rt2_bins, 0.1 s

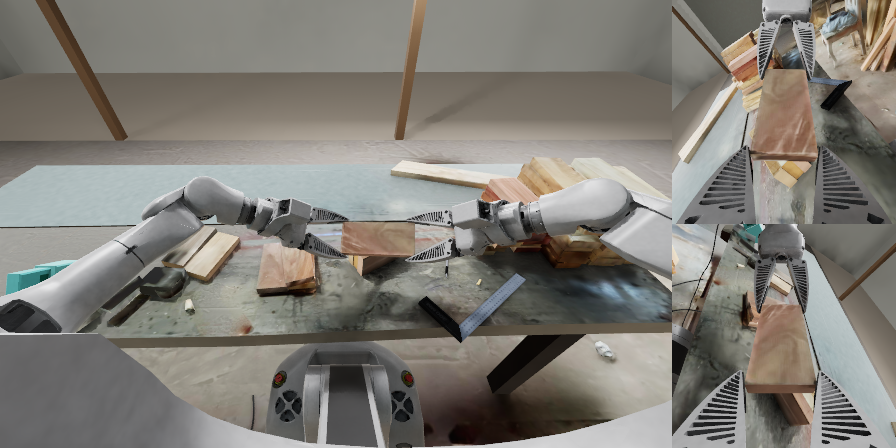R 244 -159 197, 41 66 -63, 87 -9 48, 91. L 272 11 177, 23 -81 -54, -88 7 -47, 88. Base. Camera -223 25 668, 75 0 -67, 0 -100 0

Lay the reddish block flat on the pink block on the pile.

0 128 130 129 129 128 128 150 128 127 130 127 127 128 6 128 128 128
